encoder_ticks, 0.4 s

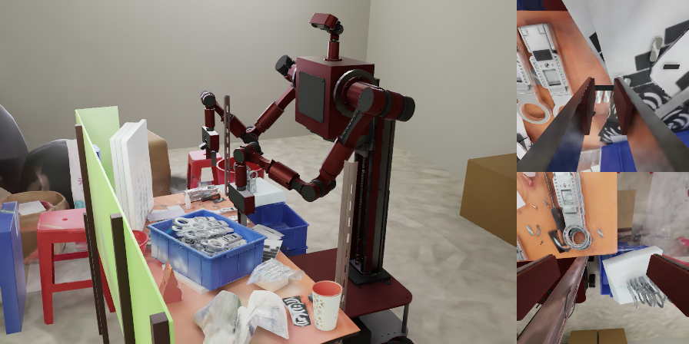R joints 127 -73 -84 -99 13 138 -6, 394 -433 166, 0 -2 -100, 0 -100 2, 92. L joints -105 -114 145 -79 -1 107 116, 393 35 47, -2 -2 -100, -10 100 -2, 19. Camera 940 1741 917, -32 -88 -34, -94 34 0
3497,1216,1093,920,2193,3615,1984,92,852,756,3694,1147,2035,3260,3369,19

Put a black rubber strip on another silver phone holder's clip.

3497,1216,1093,920,2193,3615,1984,92,795,650,3667,1344,2048,3164,3296,12
